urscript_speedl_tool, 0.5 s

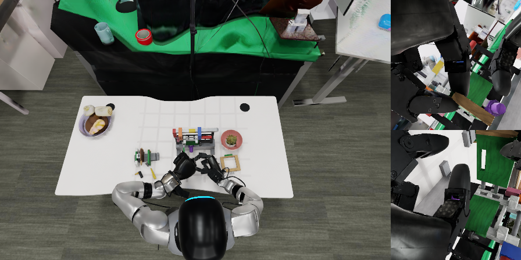R -24 979 271, -99 16 -5, -10 -30 95, 23, tips -8 72 127, 1 104 125, -44 50 62. L -70 924 277, -24 67 70, -96 -4 -28, 6, tips -13 -82 122, -11 -97 122, -52 -47 58. Camera 1077, -2 91 42, 100 2 0

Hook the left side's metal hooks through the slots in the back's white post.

speedl(in_tool([0.000, 0.000, 0.000, 0.00, 0.00, 0.00]), a=5) # right
rq_move(187) # right
set_thumb([0.000, 0.000, 0.000]) # right
set_index([0.000, 0.000, 0.000]) # right
set_middle([0.000, 0.000, 0.000]) # right
speedl(in_tool([-0.006, -0.003, 0.009, 0.03, -0.09, -0.02]), a=5) # left
rq_move(255) # left
set_thumb([0.000, 0.000, 0.000]) # left
set_index([0.000, 0.000, 0.000]) # left
set_middle([0.000, 0.000, 0.000]) # left
